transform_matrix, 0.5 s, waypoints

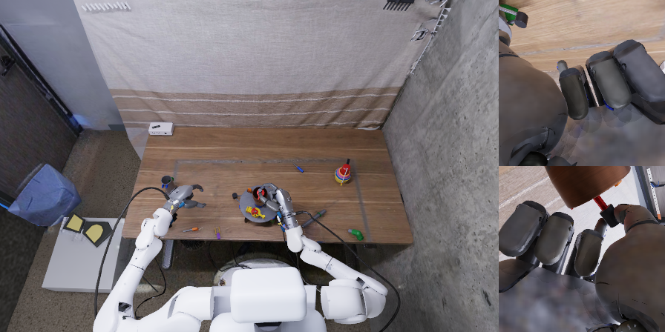R 502 1 232, 45 87 -17, -88 41 -24, 14, tips -45 -154 228, -44 -173 229, -22 -142 136, 2 -144 130, 17 -149 127. L 477 274 208, 8 -45 -89, 96 27 -5, 63, tips -80 134 216, -80 209 217, -40 150 120, -16 154 117, 1 158 112. Camera -108 40 1402, 54 1 -84, -1 -100 -2
right matrix: 0.141 -0.879 0.455 0.502 -0.255 0.412 0.875 0.001 -0.957 -0.239 -0.167 0.232; gripper: 0.014; thumb: -0.045 -0.154 0.228; index: -0.044 -0.173 0.229; middle: -0.022 -0.142 0.136; ring: 0.002 -0.144 0.130; little: 0.017 -0.149 0.127
left matrix: -0.262 0.962 0.076 0.477 0.850 0.268 -0.454 0.274 -0.457 -0.055 -0.888 0.208; gripper: 0.063; thumb: -0.080 0.134 0.216; index: -0.080 0.209 0.217; middle: -0.040 0.150 0.120; ring: -0.016 0.154 0.117; little: 0.001 0.158 0.112

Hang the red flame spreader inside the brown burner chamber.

right matrix: 0.139 -0.881 0.453 0.500 -0.254 0.410 0.876 0.004 -0.957 -0.237 -0.167 0.231; gripper: 0.000
left gripper: 0.062; index: -0.081 0.210 0.216
